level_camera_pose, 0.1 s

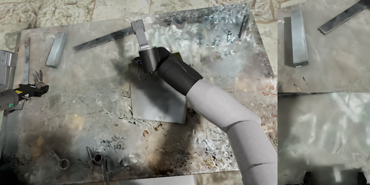R -42 808 485, -12 85 51, 97 0 23, 70. L -438 719 324, 18 79 59, 95 0 -30, 37. Camera 820, -8 93 37, 100 8 0
R489702371488585551597500523070 L390680331518579559595500470037

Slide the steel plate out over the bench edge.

R491703365487586550597500525070 L390680331518579559596501470000
